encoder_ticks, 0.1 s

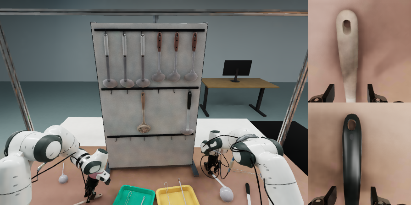R joints 12 41 -6 -94 4 129 -7, 647 -444 30, -11 -3 -99, 21 -98 0, 51. L joints -12 17 -6 -136 22 131 18, 398 449 35, -25 33 -91, -81 -58 1, 49. Camera -394 -2 1057, 92 1 -38, 2 -100 0
2182,2520,1984,979,2096,3511,1965,51,1916,2246,1975,499,2297,3543,2256,49

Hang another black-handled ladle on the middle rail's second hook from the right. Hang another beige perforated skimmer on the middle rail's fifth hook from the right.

2177,2537,1988,992,2099,3523,1963,51,1914,2267,1980,504,2307,3566,2234,49
